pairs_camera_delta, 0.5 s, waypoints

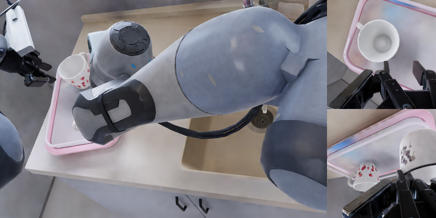R -166 -36 914, -32 24 92, -45 81 -37, 7. L -320 -99 1002, 49 23 84, 39 80 -44, 43. Camera 856, -31 -49 -81

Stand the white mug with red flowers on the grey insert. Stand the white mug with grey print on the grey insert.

R: position x=-58 y=-34 z=+51 rotation rx=+3.2 ry=+4.3 rz=+6.0 grip=-7 | L: position x=-73 y=+4 z=-11 rotation rx=-1.4 ry=-0.6 rz=+1.7 grip=-1
